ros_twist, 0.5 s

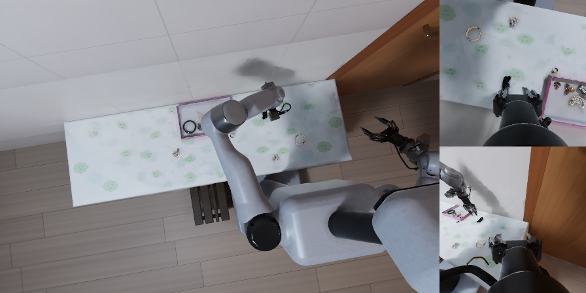R 288 -438 231, 71 33 -62, 40 -92 -3, 88. L 456 31 64, 0 1 -100, -20 98 1, 45. Camera 212 297 1284, 8 -2 -100, -17 -99 0

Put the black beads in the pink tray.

right_twist: {linear: {x: 0.000, y: 0.000, z: 0.000}, angular: {x: 0.00, y: 0.00, z: 0.00}}
right_gripper: {position: 0.088}
left_twist: {linear: {x: 0.005, y: -0.028, z: -0.001}, angular: {x: -0.01, y: 0.01, z: 0.00}}
left_gripper: {position: 0.047}
